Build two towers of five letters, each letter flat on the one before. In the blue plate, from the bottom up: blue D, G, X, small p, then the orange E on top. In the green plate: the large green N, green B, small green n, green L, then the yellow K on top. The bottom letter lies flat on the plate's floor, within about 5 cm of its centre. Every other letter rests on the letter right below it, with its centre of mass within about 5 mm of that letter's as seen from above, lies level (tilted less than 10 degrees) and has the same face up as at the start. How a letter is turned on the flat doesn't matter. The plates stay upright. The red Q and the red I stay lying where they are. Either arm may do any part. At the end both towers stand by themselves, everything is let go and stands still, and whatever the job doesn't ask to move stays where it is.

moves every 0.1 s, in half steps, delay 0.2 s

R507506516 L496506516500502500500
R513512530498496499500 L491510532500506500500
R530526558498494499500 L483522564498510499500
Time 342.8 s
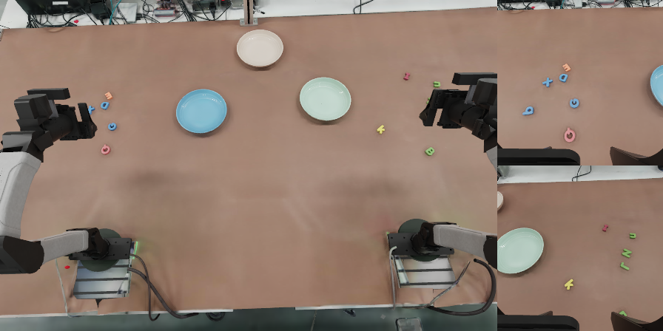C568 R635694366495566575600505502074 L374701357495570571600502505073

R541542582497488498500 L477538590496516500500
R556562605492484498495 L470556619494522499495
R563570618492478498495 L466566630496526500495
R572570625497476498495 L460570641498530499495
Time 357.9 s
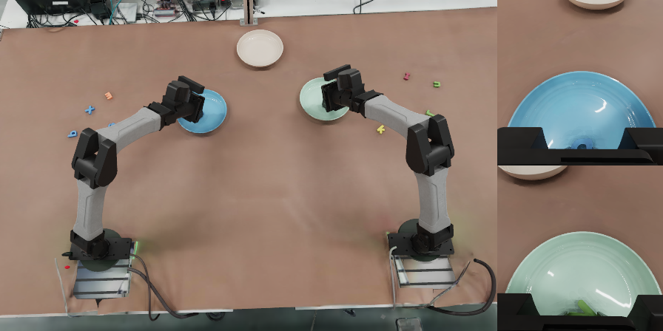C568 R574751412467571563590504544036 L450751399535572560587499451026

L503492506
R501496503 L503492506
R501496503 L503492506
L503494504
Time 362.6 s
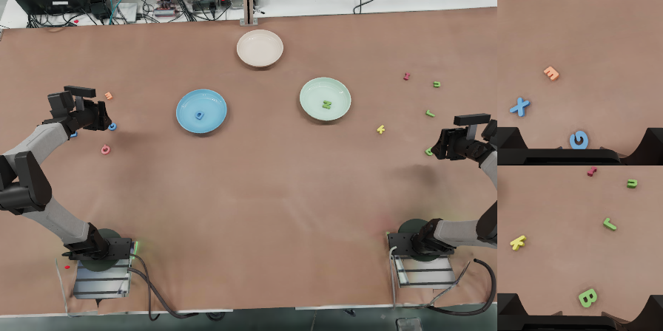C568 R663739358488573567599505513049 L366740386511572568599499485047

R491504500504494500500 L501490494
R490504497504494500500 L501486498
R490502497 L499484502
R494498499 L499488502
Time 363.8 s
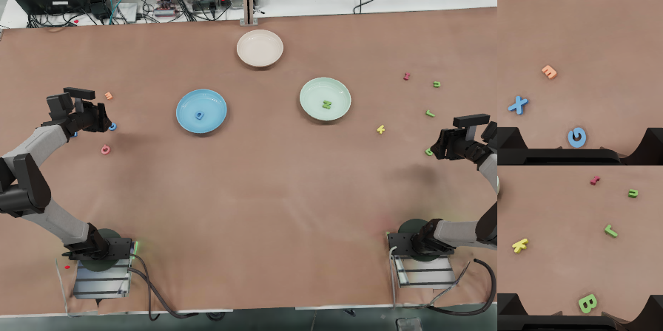C568 R662739359487570570599503516049 L366739384512572569599499484047

R507510516504500497500 L498520515502500501500
R515518531510498494500 L494536531506500501500
R516534537509498496500 L493558542506500501500
R515548534 L494580540
R511542522 L495572525
R509540521501496498500 L498560508496502500500
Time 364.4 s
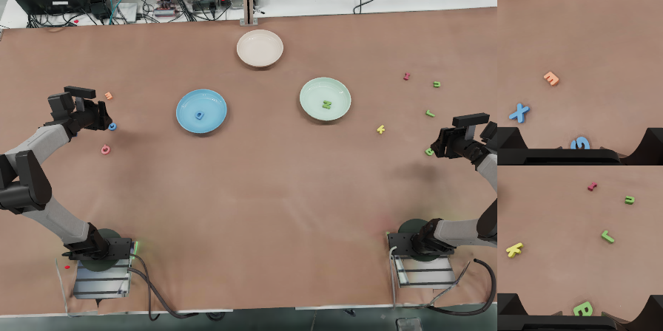C568 R664742363488568573599501516049 L365744389512569571599500484047

R509538521 L501548498496502500500
R508540518 L501548494493500501500
R502542505495498502500 L502548492491500500500
R498536499494498503500 L502544492491500500500
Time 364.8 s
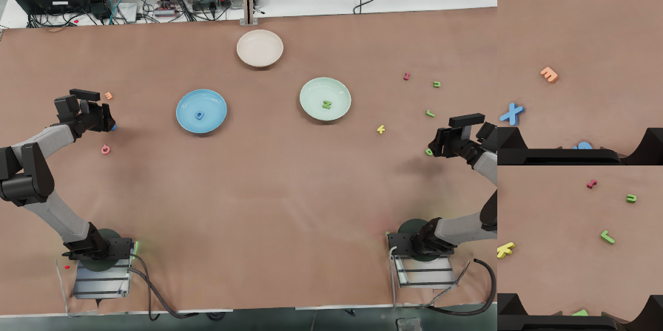C568 R665746365487567573598500517049 L365748390512569571599500484047

R496534495494498503500 L503536495494500499500
R495536493493500505500 L503532495494500499500
R494538490491500504500 L503532495494500499500
R495536488490500506500 L503532495494500499500
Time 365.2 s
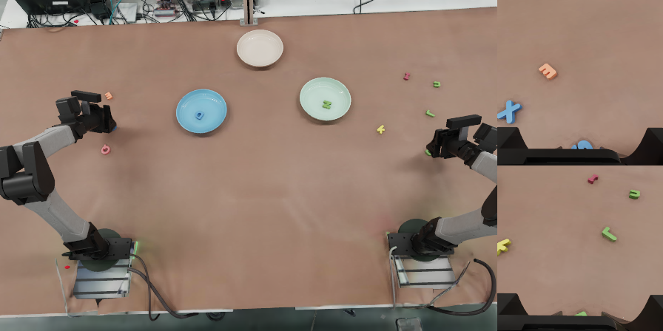C568 R665749365487568572598500518049 L365750389512570571599500484047

R494534490490500506500 L503530495494500499500
R496530491493500505500 L503520495
R497526494494500503500 L501506498
R498524495494500503500
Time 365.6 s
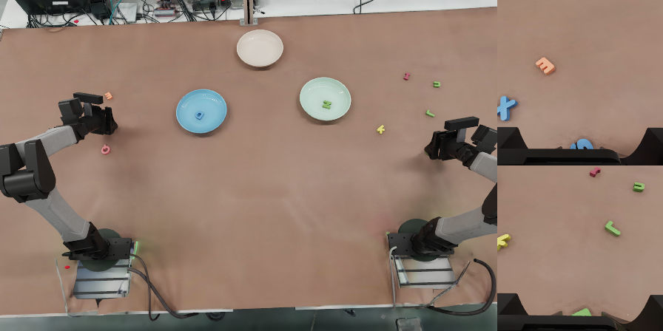C568 R664751364486569571598501518049 L365754388512572568599499484047

R499520497494500503500 L501496503
R499520497494500503500 L501496503
R499520497494500503500
R499514497
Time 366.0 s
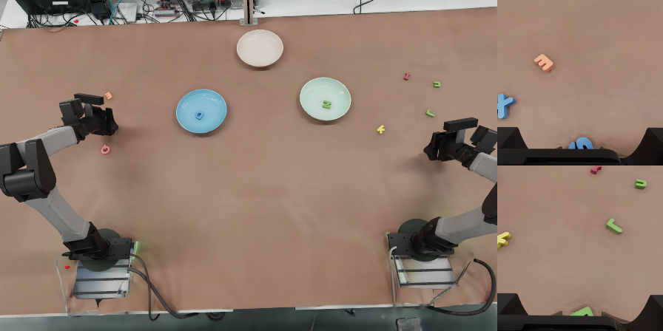C568 R664752364486569570598502518049 L365754388512572568599499484047

R502504501
R503498504
R503498504
R503498504
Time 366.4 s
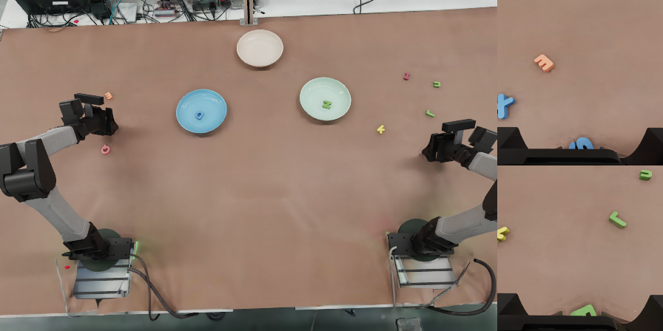C568 R664754363485571569598504518049 L365754388512572568599499484047

R503496504
R503496504
R503494504
R503496504
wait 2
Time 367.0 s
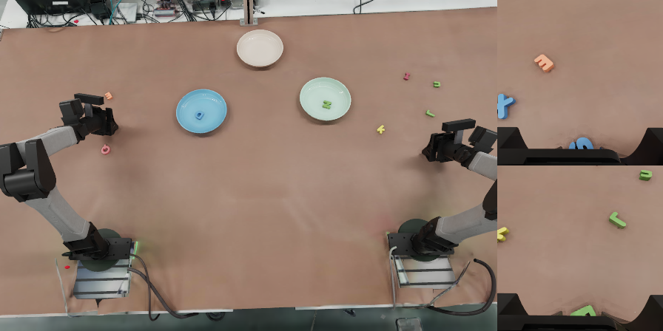C568 R664754364485571569598503518049 L365754388512572568599499484047

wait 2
R499502497500500500495 L499498502500500500495
R499502497500500500495 L499498502500500500495
R499502497500500500495 L499498502500500500495
R499502497500500500495 L500498500500500500495
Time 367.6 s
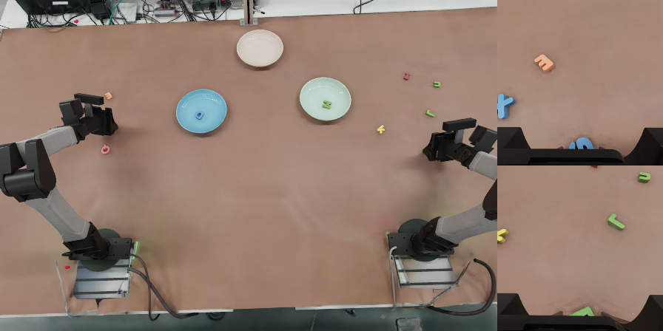C568 R664754364485570569598503518039 L365754388512572568599499484039

R499502497500500500495 L502498501500500500495
R499502497500500500495 L500498500500500500495
R499502497500500500495 L499498502500500500495
R499502497500500500495 L499498502500500500495
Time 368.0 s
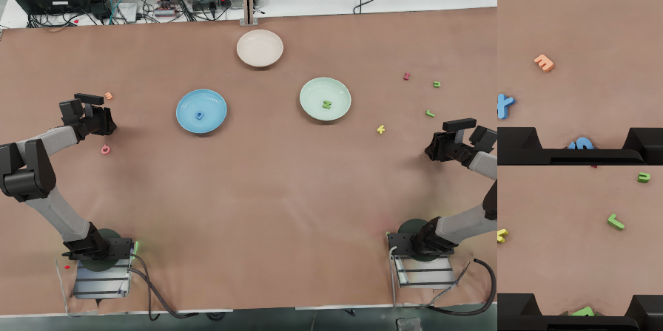C568 R664754364485570569598503518037 L365754388512572568599499484034

R497502496500500500495 L502498501500500500495
R497502498500500500495 L502498501500500500495
R497502496500500500495 L499498502500500500495
R497502496500500500495 L497498501500500500508
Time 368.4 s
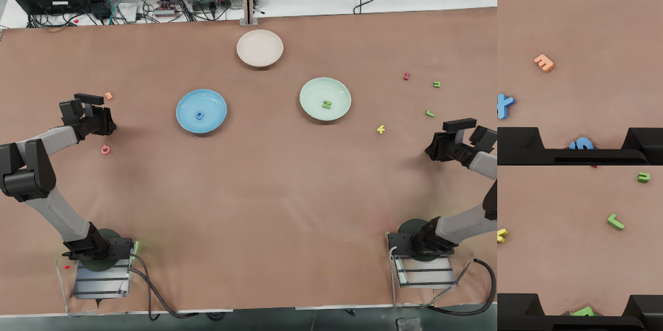C568 R664754364485570569598503518030 L365754388512572568599499484029

R497502496500500500495
R498502499500500500495
R498502499500500500508
hold
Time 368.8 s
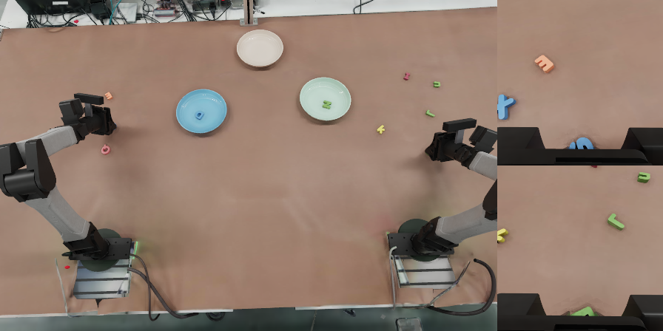C568 R664754364485570569598503518030 L365754389512572569599499484029

R501484503504500497500 L501482503503500502500
R501468507509500496500 L502466505508500502500
R503434515517500491500 L500430512514500503500
R505402524523500488500 L502394517523500504500
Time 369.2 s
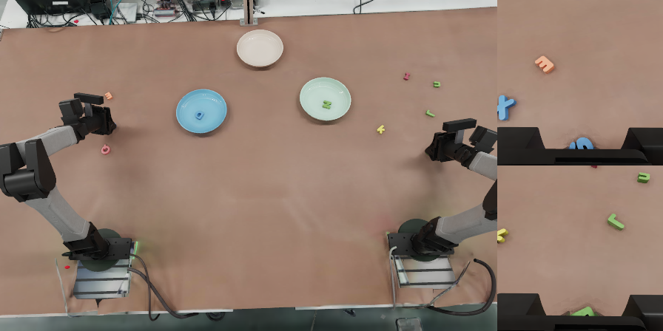C568 R664754364485570570598503518030 L365753389512572569599499484029

R491372541525498489500 L528358527525504505500
R479358550520498493500 L557340534524508502500
R447368574510494499500 L601362536513512501500
R428382588503494502500 L633400529501514498500
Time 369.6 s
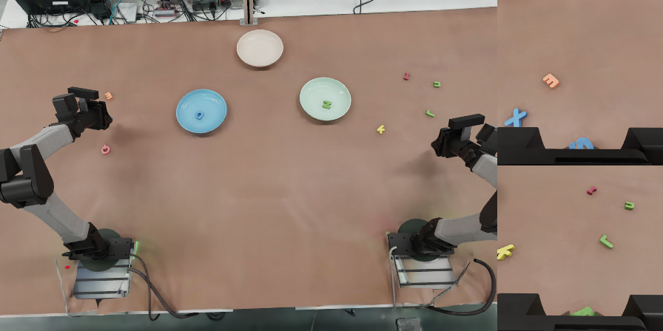C568 R664739368487562578598495520030 L367738394513563576598503481029

R407420592493496505500 L651450513488514498500
R398458588483500509500 L652484503480512498500
R392498579476502510500 L647518495475510500500
R389512571475504509500 L643546490471508502500
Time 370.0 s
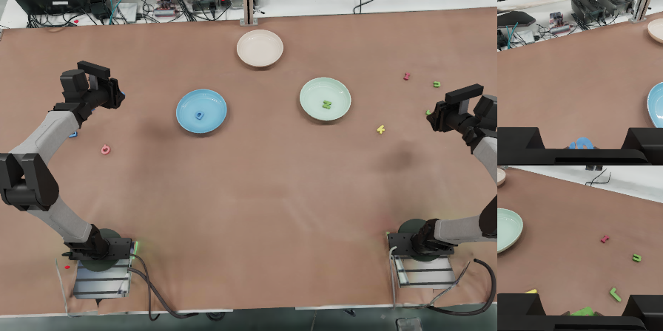C568 R648721385478555580595492532030 L392718402525556579595504468029

R385510566478506506500 L641560481469506503500
R382500567482506504500 L642556479472506505500
R376496561485506503500 L636550473476506507500
R373498555486506501500 L630546472478506506500
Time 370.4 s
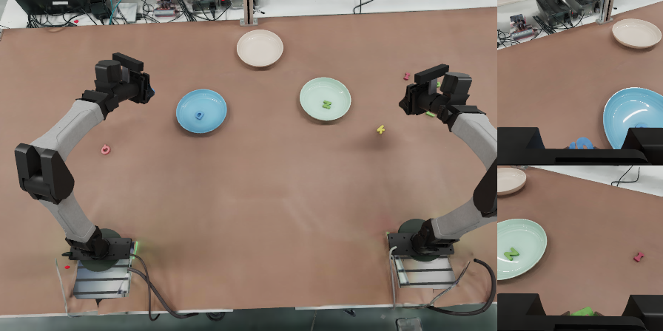C568 R626723397470562573592499538030 L419720403533563571590500457029

R370506544484506500500 L612554468480502507500
R368512536482506499500 L594564468482500508500
R372522527483506497500 L568574469483498509500
R379528519483506497500 L549580474485496510500
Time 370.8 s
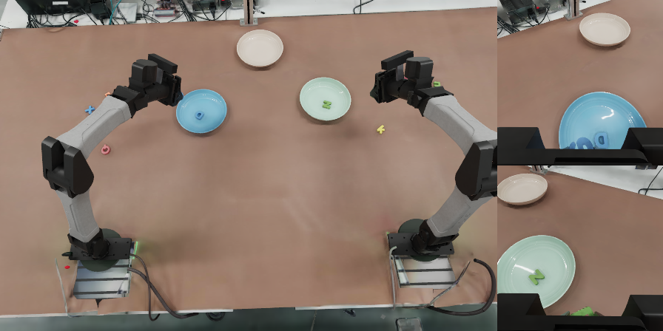C568 R602722407465564569590502544030 L442723400539566564586498450029

R398536510484508496500 L523574483489494508500
R412540506487508495500 L509564491492494507500
R437546502489510496500 L499546497495492504500
R453548501491510495500 L497538498497494505500
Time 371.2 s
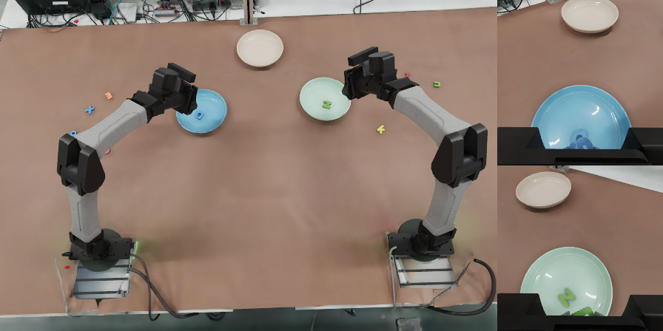C568 R581727409462567564588504548030 L449731396538570560586498448029

R476544502493510496500 L497536498498494503500
R488536509497510496500 L498536499498494503500
R495516513501510498500 L498536499498494503500
R497504514503510499500 L497538496495494504500
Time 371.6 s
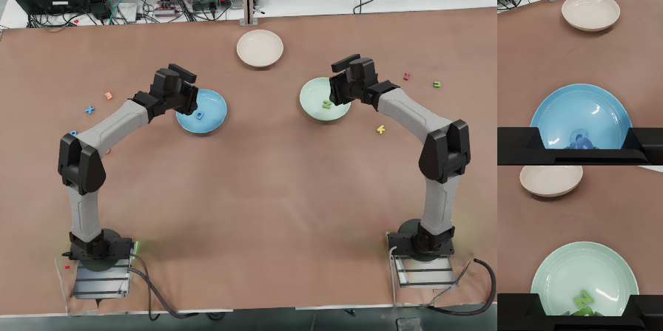C568 R575735408463571560588504548030 L449731396538570561586498449029

R495500513503510499500 L498536495495496504500
R495502513503510499500 L500526496
R495500513503510499500 L500512496
R495500513503508499500
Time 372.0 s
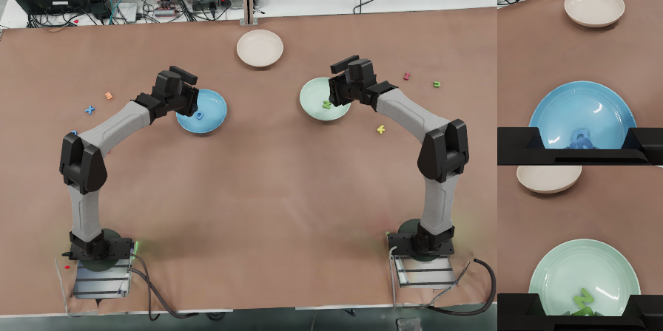C568 R576736408464571561588504547030 L448735396535572560587499451029

R493498512503506499500 L501494503
R493494512 L501492503
R495488509 L500494500
R497490505 L500494500
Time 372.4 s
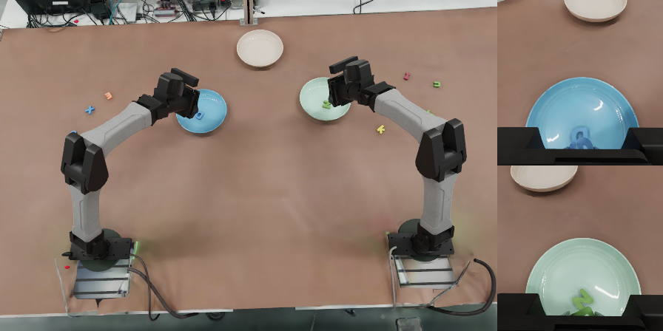C568 R575737409467571562589503545030 L448736396535572560587499451029

R499496502 L500494500
L500494500
L500494500
L500494500
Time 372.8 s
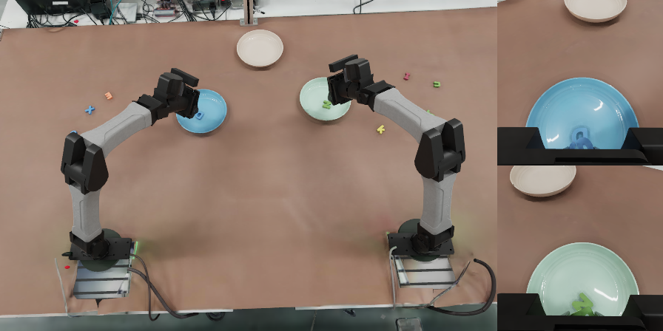C568 R575736410467571563590503544030 L448736396535572560587499451029

L500496500
R496516511503500502500 L505512512504500497500
R494532524 L510526524506500497500
R494534524505500503500 L510530524
R497542521 L508546523
R499534518 L504556518
R501532519 L502554517
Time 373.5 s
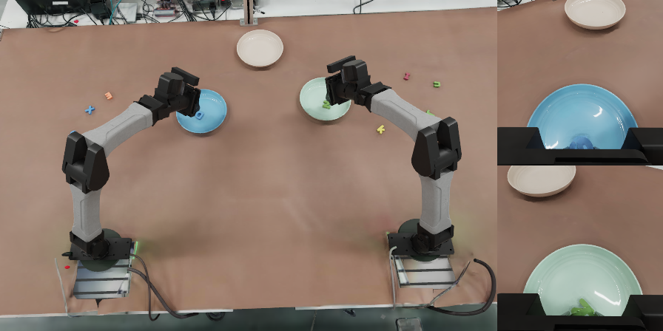C568 R574741412467570564590503544030 L450737399536569563587499451029

R500532516 L502544517
R504532509500500500500 L500534512
R505526503498500499500 L498528508499500502500
R506520501 L495526504
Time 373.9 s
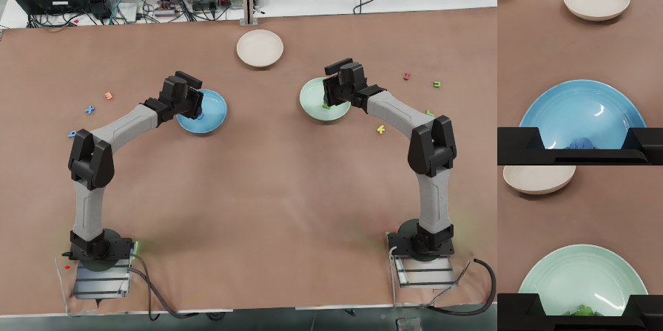C568 R573745414466569564590503544030 L451744400536570562587499451029

R507520499497500501500 L493532501496500503500
R509526496 L492540498494500503500
R508530493 L492540498494500503500
R507528492 L492536498494500503500
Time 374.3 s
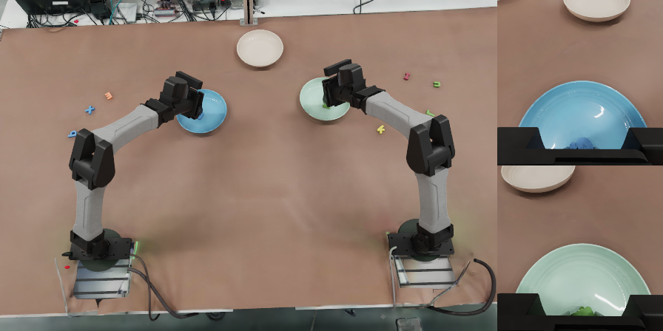C568 R573746414466569564590503544030 L451744400536570562587499451029

R508528491494500499500 L492530498
R510530490492500498500 L491526500
R510530490492500498500 L493526501
R510526490494500499500 L493526501
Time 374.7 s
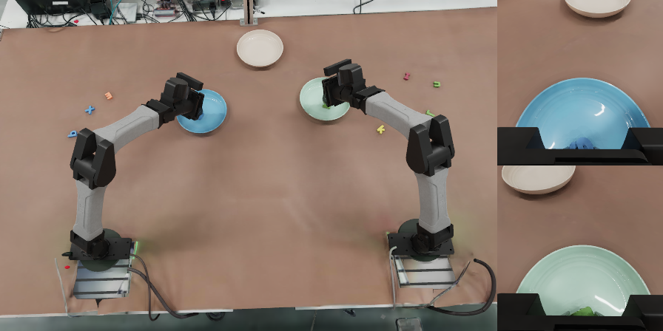C568 R573746415466568565590503544030 L451745400536570562587499451029

R506522490 L494524499
R506516490 L497516498
R504510493 L498504499
R503504499
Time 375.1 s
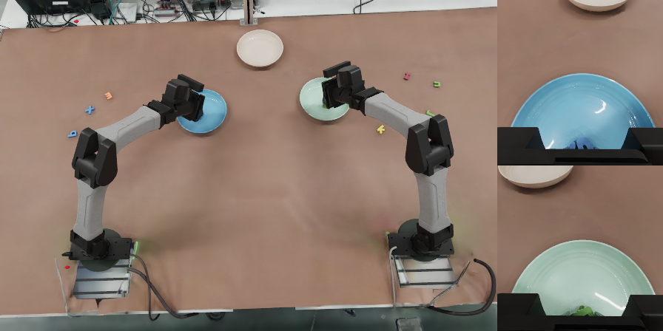C568 R573749414467570563590503544030 L450749399535572560587499451029

hold
hold
hold
hold
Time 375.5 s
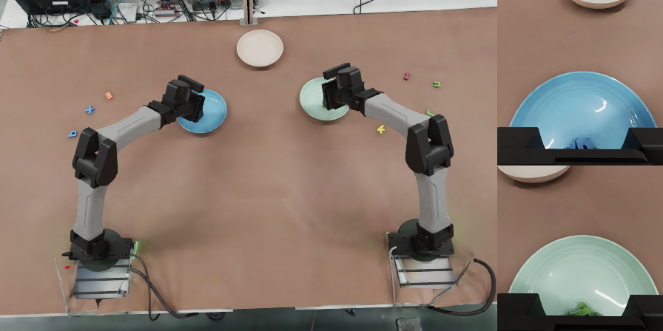C568 R573749413467570563590503544030 L450749399535572560587499451029

hold
hold
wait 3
R498500499500500500514 L500498500500500500514
R498500499500500500514 L500498500500500500513
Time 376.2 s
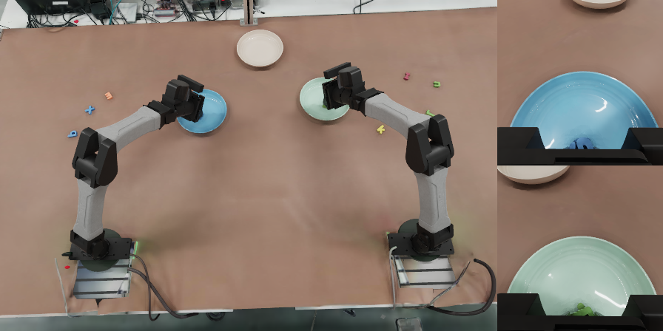C568 R574749414467570563590503544030 L450749400535572560587499451029

R498500499500500500509 L500498500500500500508
hold
hold
hold
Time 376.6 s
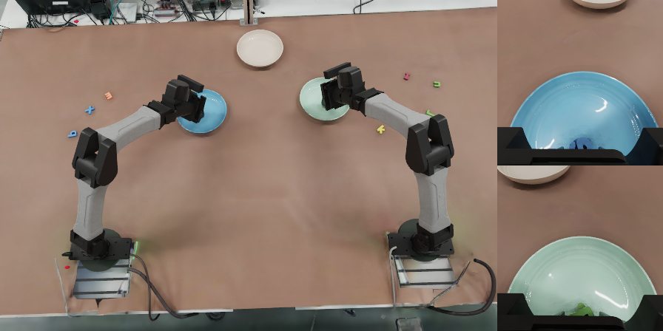C568 R574749414467570563590503544043 L450749400535572560587499451043

hold
R497482501502500501500 L502480501504500497500
R496464503506500501500 L503460504506500497500
R498430508511500504500 L501426507513500493500
R500394512517502507500 L498390512519498490500
R532362529523514508500 L459360528520490488510
R564330545528524511500 L422340541522482489510
R610330561529540509500 L376356550516472493506
R644348571528552507500 L349388549509466496500
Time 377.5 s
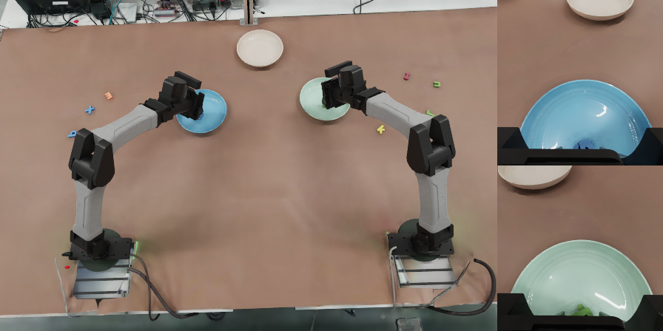C568 R575743415467567566591504541043 L447739403535567566589499454054

R665382569524560502500 L339422538501464498500
R669406562519564499500 L343442527497466501500
R669418551519564499500 L345450514495466502500
R668420548519564499500 L347448508496464500500
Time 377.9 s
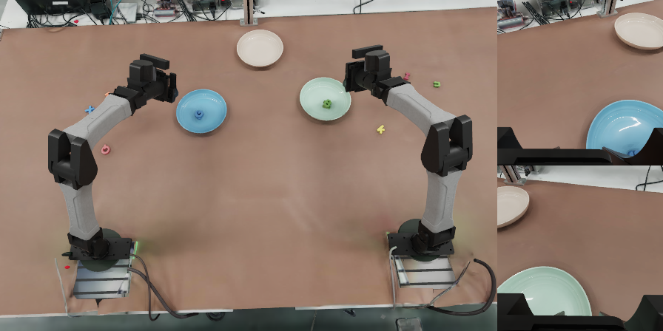C568 R598733426484561577598504517043 L421730412523565573596499471052

R671430538517564498500 L345442503498462499500
R676432534518564496500 L341436501500462500500
R676442525516564495500 L339436493502460501500
R678454517513564493500 L339440485502460501500
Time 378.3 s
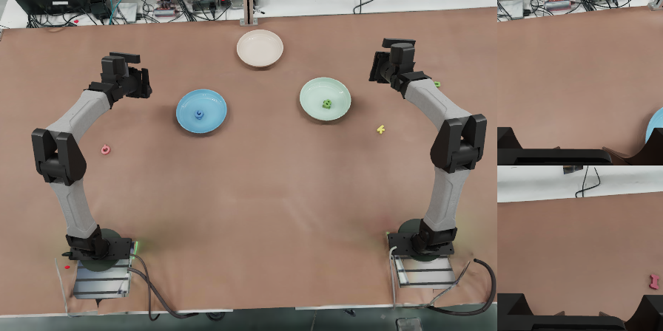C568 R624728433508557582599504488043 L395731415509569572599498490052

R677466507511564492500 L340446475500460500500
R678476501509564491500 L340454466500460500500
R672492488507562492500 L350472457497460501500
R663500483504560493500 L358488450496462500500
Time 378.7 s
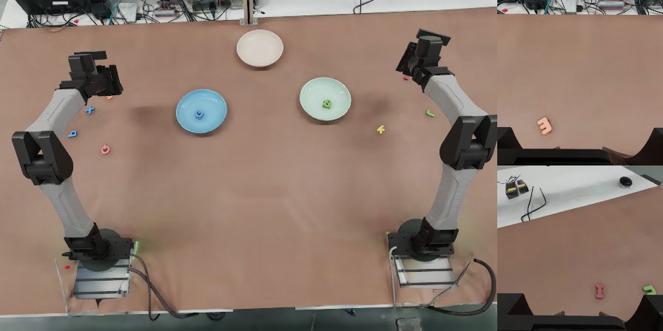C568 R651724436533552579591505459043 L369729414494570571600498510052

R645504478504554493500 L383510446496466500500
R629504478505548491500 L405524449496470500500
R601510479504540493500 L435528464499478502500
R582512484507532492500 L454520484505484503500
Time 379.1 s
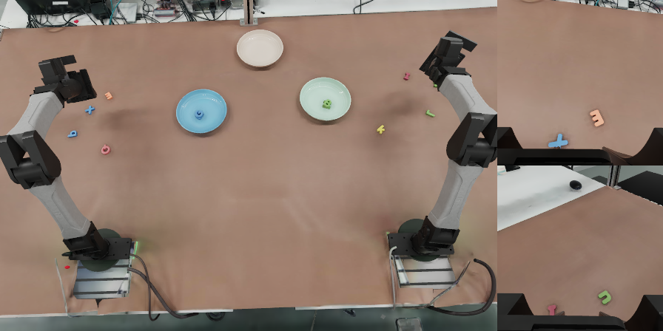C568 R675728434553550568578504437043 L347735406482574565596499528052

R555514492507524492500 L474508501511490504500
R537512495507518492500 L484508507511492504500
R524510495503512495500 L494498510511494504500
R517508494500510496500 L495490509510494503500
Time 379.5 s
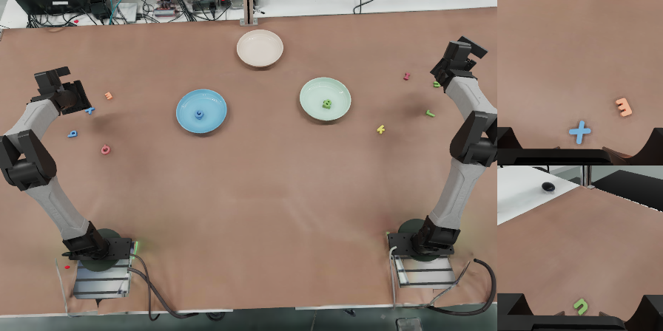C568 R685731432561548563570504429043 L342741403480575563595499532052

R516504493500508496500 L493486508508494502500
R516500493500508496500 L494486506506494501500
R517500491500508496500 L496488503505494503500
R515500490498508495500 L496488503503494502500
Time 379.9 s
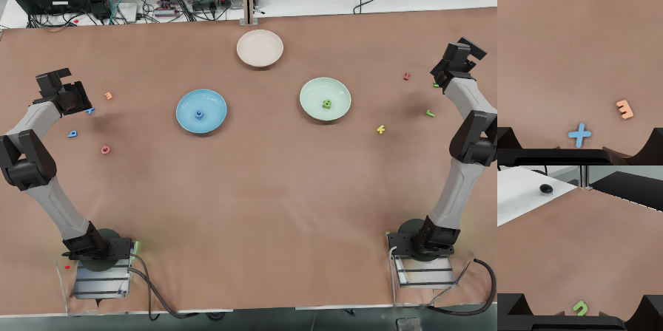C568 R685733433561548563570505429043 L342742404479573565595499532052

R514500492497508496500 L497490501503496502500
R510500494499506497500 L497488501
R505500496 L500490500
L500490500
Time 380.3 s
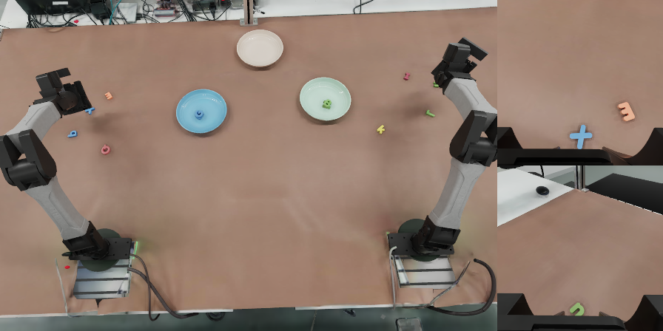C568 R686733432564547561568503427043 L341742404477573565594499534052

L502490501
L502488501
L502488501
L500488500
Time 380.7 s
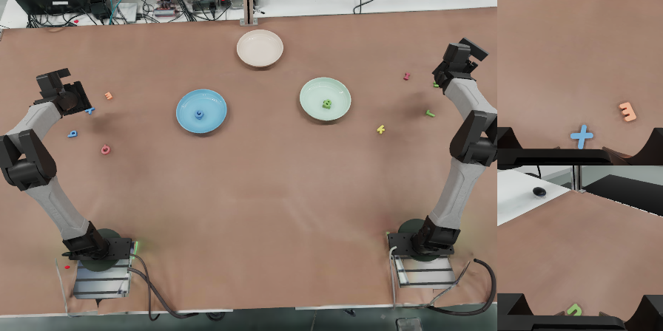C568 R687732431565546560567503426043 L341742404477573565594499535052

L500490500
L500494500
hold
hold
hold
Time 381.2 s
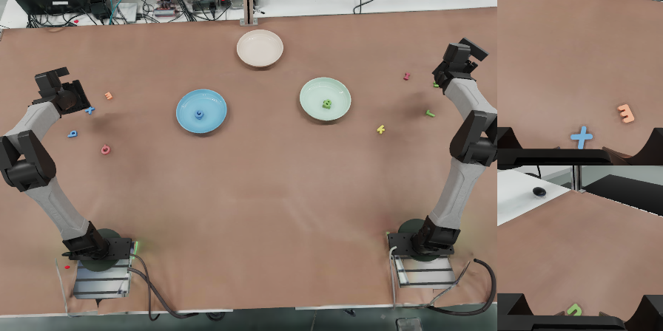C568 R687733431565546560567503426043 L341740404477572566594499535052

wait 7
R503516515503500499500 L499520513502500501500
R506534526505500498500 L496536528504500500500
R510554535 L494556536
R511558538 L490580538
R511524534507500499500 L494578527
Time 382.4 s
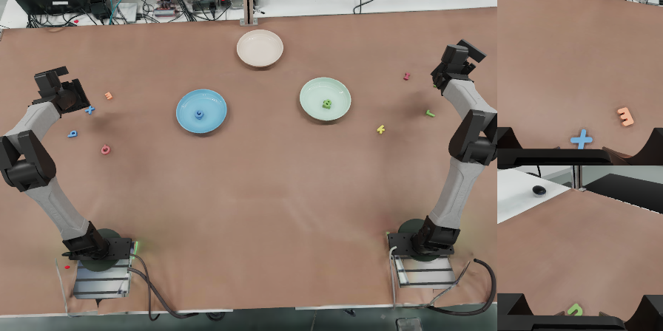C568 R687739433565547560567502426043 L341740406476569568594498534052

R513500539511500497500 L498570515494498499500
R513484542515500497500 L499546511497498498500
R514484545515500497500 L499538511
R514490533513500498500 L500540509
